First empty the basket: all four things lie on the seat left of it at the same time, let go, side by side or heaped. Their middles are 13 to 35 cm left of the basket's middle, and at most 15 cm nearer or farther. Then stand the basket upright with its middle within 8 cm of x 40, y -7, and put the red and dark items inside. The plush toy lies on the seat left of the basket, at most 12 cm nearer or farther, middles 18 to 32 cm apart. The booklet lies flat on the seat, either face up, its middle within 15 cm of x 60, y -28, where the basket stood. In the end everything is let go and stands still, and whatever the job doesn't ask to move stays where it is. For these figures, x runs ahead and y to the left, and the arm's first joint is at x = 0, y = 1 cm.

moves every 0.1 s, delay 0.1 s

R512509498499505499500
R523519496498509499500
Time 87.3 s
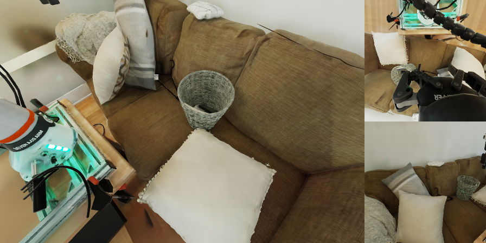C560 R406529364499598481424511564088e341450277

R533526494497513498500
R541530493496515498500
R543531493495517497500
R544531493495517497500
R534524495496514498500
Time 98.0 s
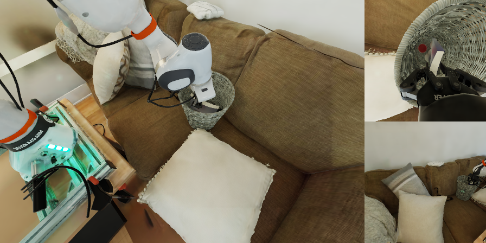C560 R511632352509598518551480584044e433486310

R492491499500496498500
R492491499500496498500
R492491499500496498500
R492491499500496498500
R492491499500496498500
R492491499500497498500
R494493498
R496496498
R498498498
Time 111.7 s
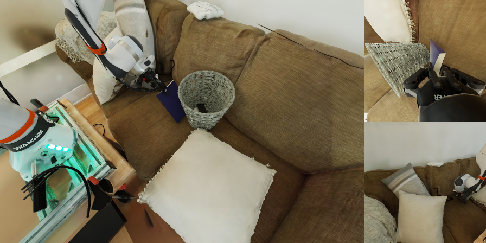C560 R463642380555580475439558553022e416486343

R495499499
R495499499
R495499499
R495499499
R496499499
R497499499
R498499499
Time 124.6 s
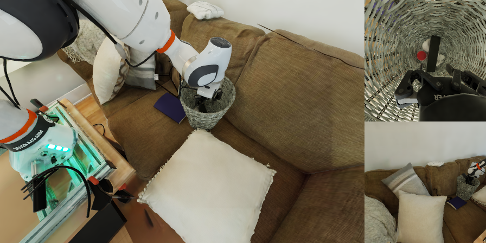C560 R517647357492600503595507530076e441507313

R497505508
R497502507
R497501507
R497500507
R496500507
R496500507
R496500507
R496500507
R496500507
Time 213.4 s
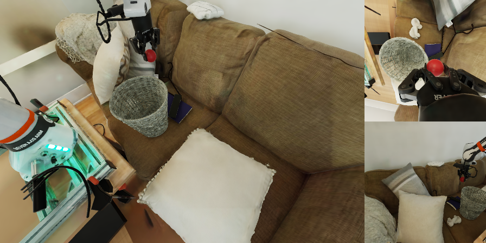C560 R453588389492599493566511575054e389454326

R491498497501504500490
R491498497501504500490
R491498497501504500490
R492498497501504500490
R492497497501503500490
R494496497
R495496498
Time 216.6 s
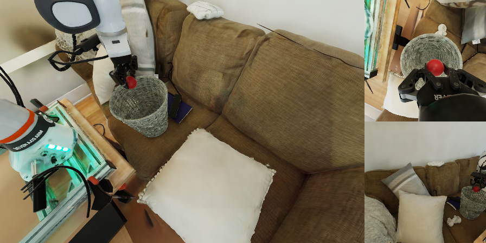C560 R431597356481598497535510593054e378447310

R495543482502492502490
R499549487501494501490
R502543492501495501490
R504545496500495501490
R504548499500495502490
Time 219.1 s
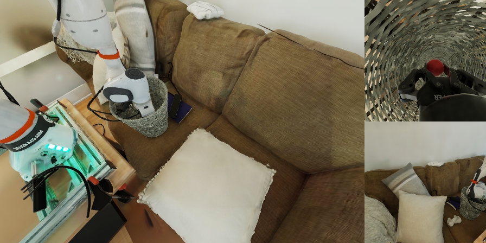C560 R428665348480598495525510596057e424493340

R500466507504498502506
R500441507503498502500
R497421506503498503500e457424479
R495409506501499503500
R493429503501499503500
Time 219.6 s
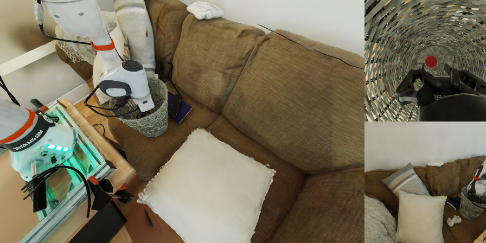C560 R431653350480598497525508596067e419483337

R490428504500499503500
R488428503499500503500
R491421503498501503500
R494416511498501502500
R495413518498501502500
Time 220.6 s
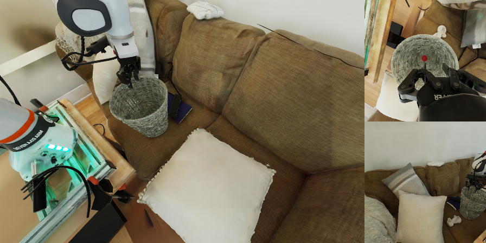C560 R432602366479598494532512594051e384451320

R515495533490505501500
R516502535489504501490
R517506538489504501490
R518507544489504501493
R516507538490503501500
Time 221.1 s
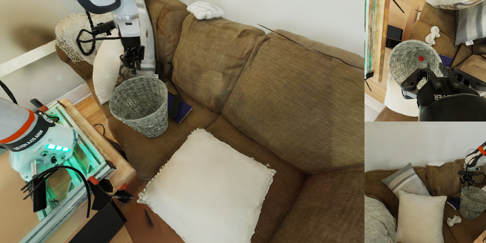C560 R435597380478597488539520590037e385454326

R517508540490503501490
R517508541490504501490
R518507546489505500490
R516507539491504500500
R516512540490504500486
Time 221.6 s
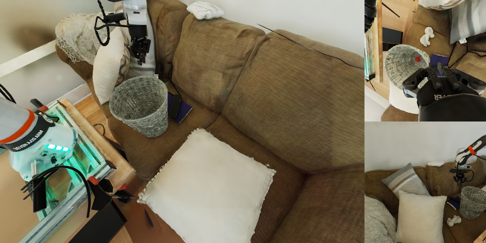C560 R439597395478596482545526585027e389461337

R517516540488505501486
R518519544487506501490
R517519538489505501500
R515530532490504500500
R513540525491503500500
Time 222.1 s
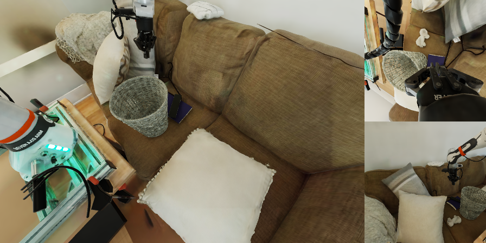C560 R443600409476594475551534579013e394471348

R512546522492503501500
R510540517493502501500
R507538512494502501500
R505534508495501501500
R503530505495501502500
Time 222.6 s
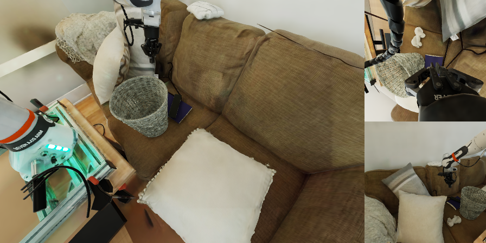C560 R445612415476593471554538575013e398483357

R502527504496501502500
R502523503496501502500
R502520503497501502500
R501518503497501502500
R501517503498501502500
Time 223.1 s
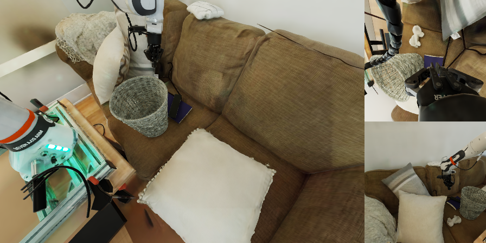C560 R446620415476592469555540574013e399489360

R501516503498501502500
R500517503498501502500
R500515503
R500513503
R500510503
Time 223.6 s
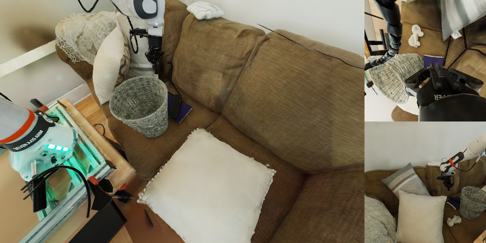C560 R446623415476591468555540573013e400492361

R500508503
R500507503
R500505502
R500504501
R500503501
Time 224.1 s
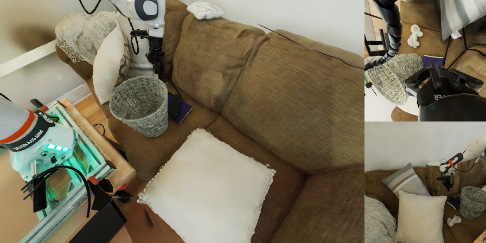C560 R446624416476591467555540573013e400493362

R500503500
R500503500
R500503500
R500503500
R500503500
R499503500
R499504500
R500504500
R500503500
R500502500
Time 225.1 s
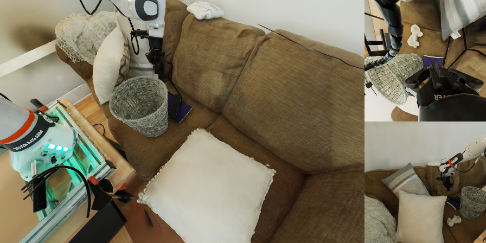C560 R446625416476591467555541573013e400494362

hold
hold
hold
hold
hold
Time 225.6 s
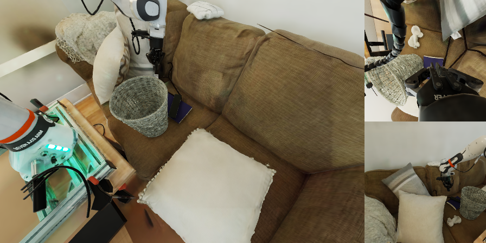C560 R446625416474591467555542572013e401495362

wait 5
R498514495
R495528492
R493536490
R492545490
R491548490
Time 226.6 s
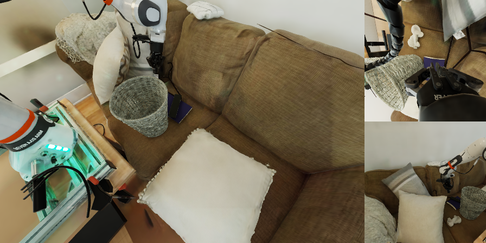C560 R444631414473590466555544572013e402498363

R491547490
R491547490
R491547491
R491545491
R491545491
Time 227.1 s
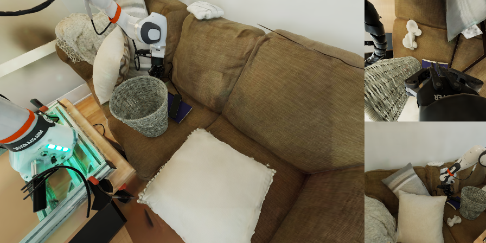C560 R441649410474590465554544572013e403507365

R491546492
R492543493
R495541494
R497539496
R500538496502501499500
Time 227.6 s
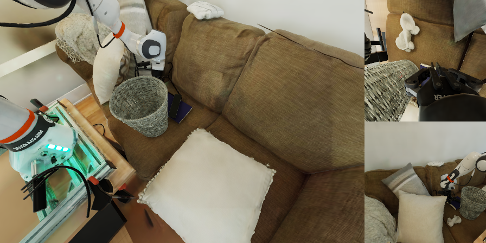C560 R437664405474590464554544572013e404516366

R502539496503501499500
R510530492503501499500
R519522488503501499500
R527512484503501499500
R532505482503500499500
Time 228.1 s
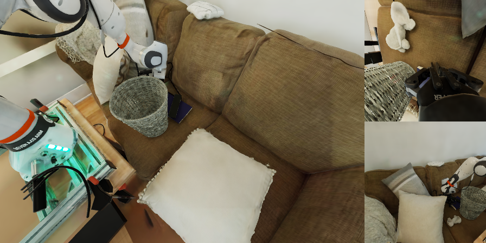C560 R438675401474590464555544571013e406523366

R534502480503499500500
R535502479503498499500
R535502477502498499500
R535503475502497499500
R535503475502497499500
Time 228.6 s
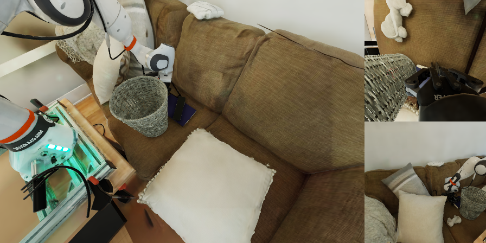C560 R447675394472590466557544569013e411524363

R535504475502496499500
R535504475502496499500
R535504475502496499500
R535503475502496499500
R535501476502496499500
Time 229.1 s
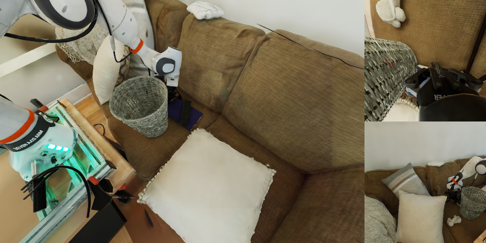C560 R457676385472590466557544570013e415525360

R524487486501497498500
R513473496501498498500
R511458502501505497512
R513444502501513496512
R515437497501520496519
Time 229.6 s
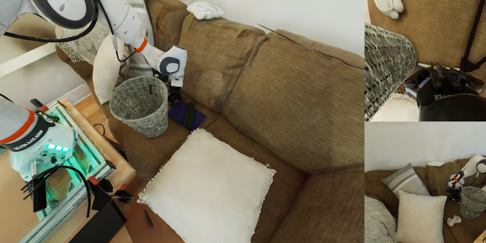C560 R465672384473591469560541569021e417522357

R515435493501525496511
R516443487501527496519
R517451483501528496510
R517464479501528496514
R518474476502528496506
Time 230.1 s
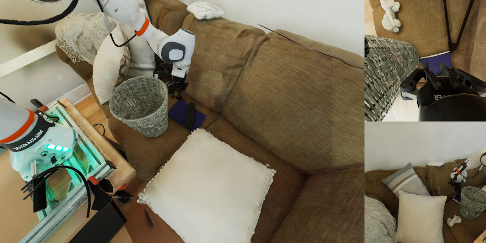C560 R474653383471593478580536548045e418509354

R520484474502528496510
R523490472502528496505
R527495471502528495509
R530497471502528494505
R530498473502526493509
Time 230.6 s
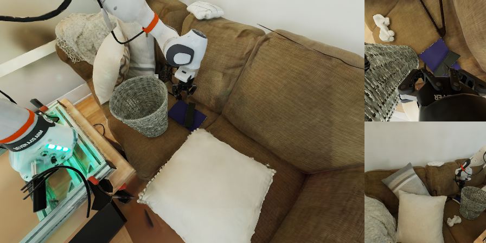C560 R483649375468594489593533518059e423506349

R527499476502523493505
R523500480501520494505
R515500486501514495500
R513500488501511496505
R512501489501510496505
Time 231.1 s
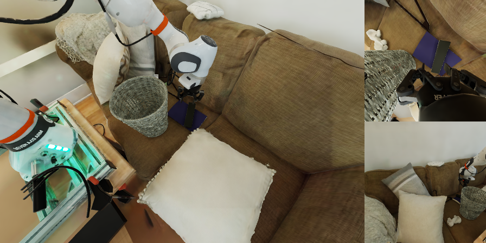C560 R491649368471596498596529495066e426506344

R512501488500510496505
R513501488500509495500
R513501488500508495500
R513501489500508496500
R512501489501508496500
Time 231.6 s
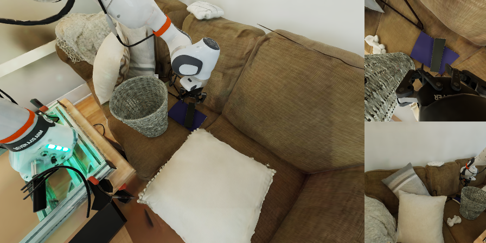C560 R494650365472596501595527485071e427506343

R512501490501507496500
R510501491501505496500
R508500493500503496500
R506500495500503497500
R505500495500502497500
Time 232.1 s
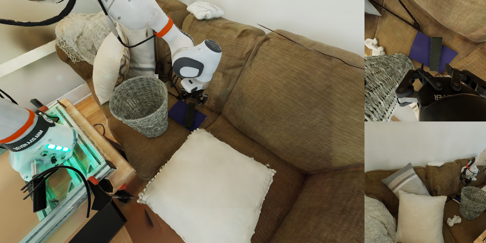C560 R496650364473596503594527481071e428506342

R505500495500502497500
R505500495500502497500
R505500495500502497500
R505500495500502497500
R505500495500501497500
R505500495500501497500
R504500495
R504500496
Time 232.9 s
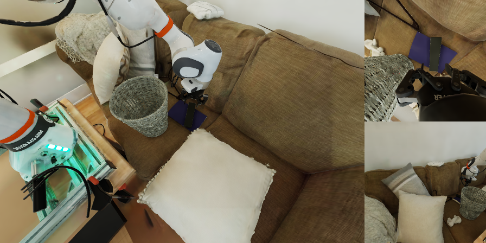C560 R496650364474596503594526480071e428506342

R503500496
R502500496
R501500497
R501500497
R501500497
R501500497
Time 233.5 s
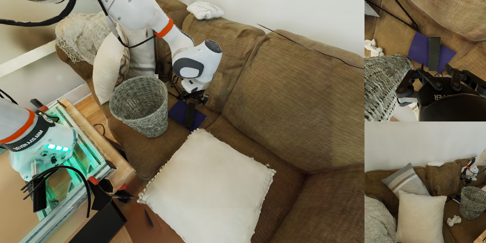C560 R497650363475597503594525479071e428506342

R500499497
R499499498
hold
R499498500
R499498500
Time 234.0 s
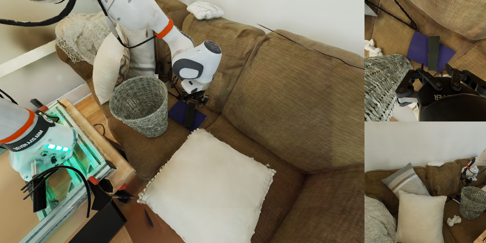C560 R497651363476597503595524478071e428506342

R499498500
R499498500
R499498500
R498513501500499498500
R497528503500499496500
R497532503500499496500
R496542504500499496500
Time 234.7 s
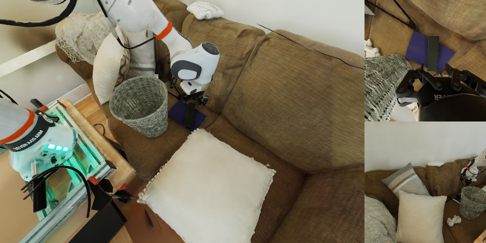C560 R497653362478598502595522479071e428507343

R496547505500499496500
R498542505501499497500
R500541507
R501540508
R502537509
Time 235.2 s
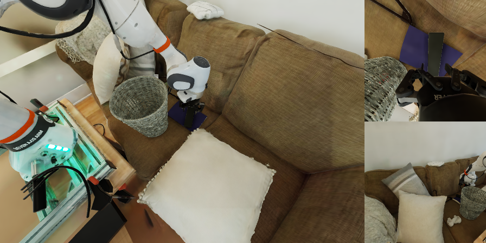C560 R494667362482598500596517479071e428516345

R503535509
R504529508
R504524508
R505516508503500500460
R506511508503501500460
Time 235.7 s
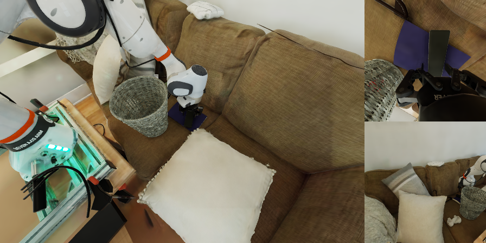C560 R493677362483599500597517480069e428524346

R506507508503501500460
R505506508503501500460
R504506507503501501460
R504505507503501501460
R504505507503501501460
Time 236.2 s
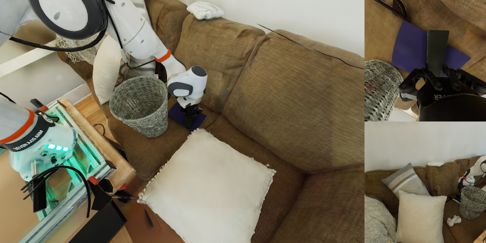C560 R493678362483599500597516480050e428525346

R504505507
R504505507
R504505507
R503505507
R505489505
R506472503
R505455501
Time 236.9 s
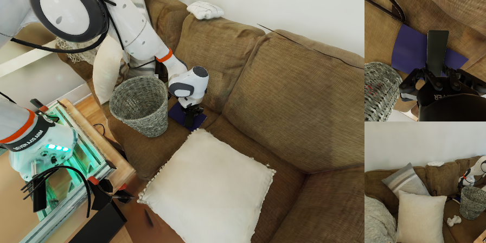C560 R495677364484599502596516479050e429525344

R502439499500498501490
R497423495499490501490
R491412491499484500490
R485429489498486501490
R479427488498484501490
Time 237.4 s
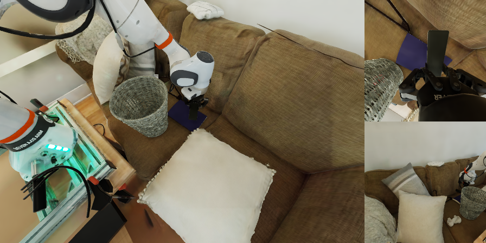C560 R501660367487599505598514488050e428513344

R475425487497482501490
R475417486497479500490
R476433487497485500490
R475429487498485500490
R473426485498483500490
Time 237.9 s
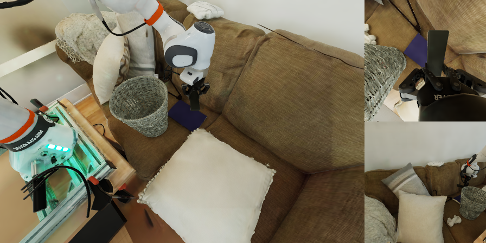C560 R501637368489599503599511508050e423494342

R473419485498480500490
R474435486498485501490
R467433485499484500490
R462431483499483500490
R450428480499482500490
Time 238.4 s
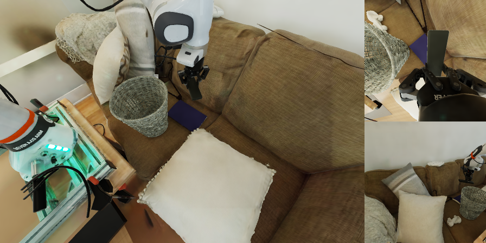C560 R500615367491600502596508528050e414478338

R454443483499487501490
R446443481499487501490
R439444478499487501490
R447457480499490501490
R440453480500489501490
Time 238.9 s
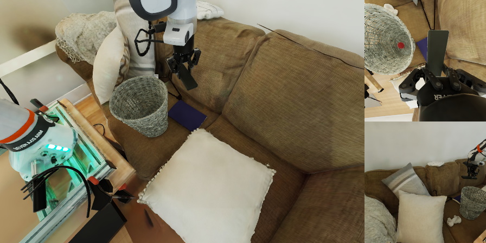C560 R490595364494600500589505545050e403463330

R451466482500492501490
R460477484500494502490
R469488486500497502490
R475495487499498502490
R479498488
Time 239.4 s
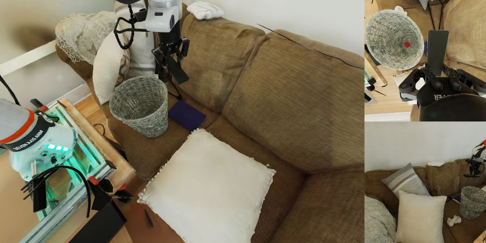C560 R482586362494600501586504551050e394455322

R481498490
R482497491
R483496491
R484496493
R488496495
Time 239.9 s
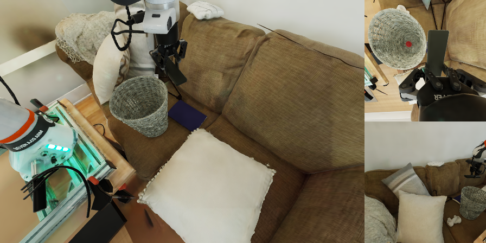C560 R479586361494600500585505552050e393454322

R491497496
R493498496
R494498496
R495498497
R495498497
R495498497
R495498497
R495498497
R495499497
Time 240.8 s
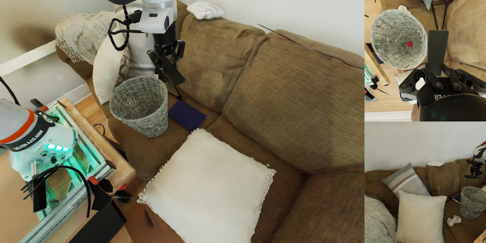C560 R478586360493600500585505552050e392454321

R496499498
R497499499
R498499499
hold
hold
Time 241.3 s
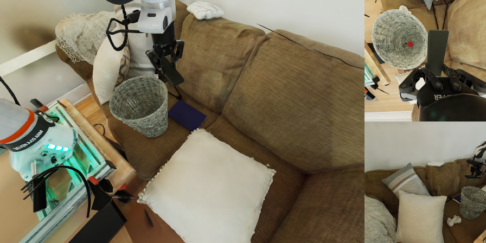C560 R477585360493600500585506553050e391453320

hold
R485501496500499500490
R470502492500497500490
R461502489500496500490
R455501488501495498490
R454501488502496497490
R453500487503496497490
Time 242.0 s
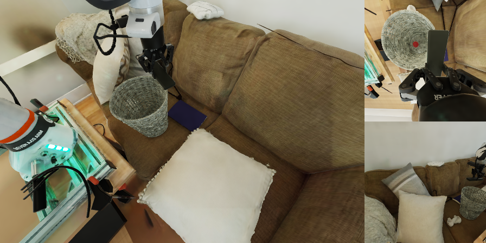C560 R466587356491600498581508558050e386450315

R464499491503498497490
R464501491503498497490
R463503491503497496490
R459506491503496496490
R468505494503497497490
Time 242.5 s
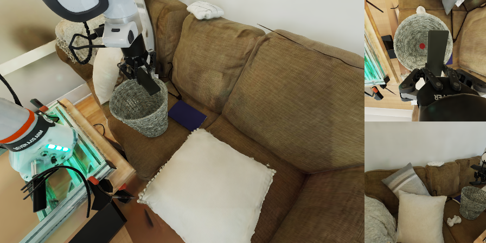C560 R451588351492600498577507563050e379447306

R472514497503498497490
R478523498502499497490
R478533497502499497490
R485528499
R494534501
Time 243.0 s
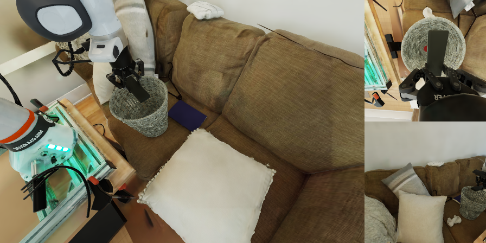C560 R439595348493600500574505567050e376446303

R502540504
R506549504
R508543502
R509547501
R511549502
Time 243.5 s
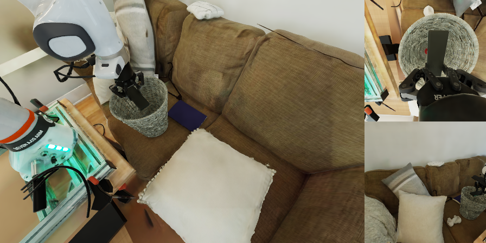C560 R435607347493600502575504566050e382449313

R513553503
R514545501
R514549500499499499490
R513551501
R512556502
